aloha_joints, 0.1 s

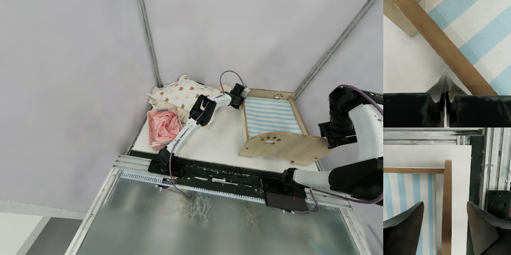R joints -13 66 76 -87 38 72, 162 -423 246, 2 -63 -78, -100 -2 -1, 57. L joints -36 151 131 -16 2 4, 544 -100 56, 62 -51 -59, -65 -76 -2, 0. Camera -241 126 734, 61 10 -79, 16 -99 0
[-0.636, 2.638, 2.286, -0.273, 0.039, 0.067, 0.00, -0.226, 1.158, 1.318, -1.518, 0.656, 1.253, 0.68]

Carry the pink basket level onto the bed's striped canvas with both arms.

[-0.657, 2.485, 2.131, -0.207, 0.069, 0.056, 0.00, -0.246, 1.171, 1.436, -1.576, 0.661, 1.185, 0.69]
